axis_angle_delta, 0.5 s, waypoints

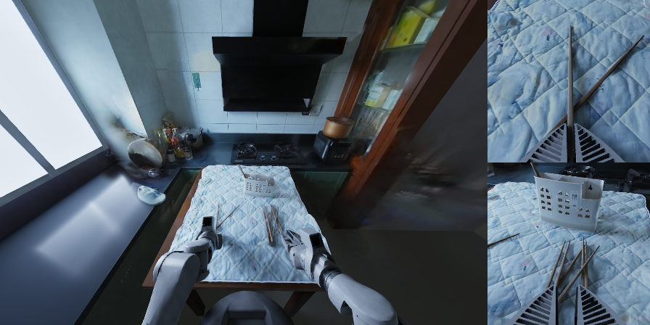R 378 -160 124, 81 19 -56, 22 -97 0, 20. L 436 166 20, 64 5 -77, 7 -100 0, 5. Base. Camera 53 23 699, 84 0 -55, 0 -100 0

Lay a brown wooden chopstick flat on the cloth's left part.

right position: 0.0 0.0 0.0; rotation: 0.32 0.36 -0.88 0.1; gripper: 2.0
left position: 0.0 0.2 3.7; rotation: 0.94 0.31 0.10 0.3; gripper: 0.0
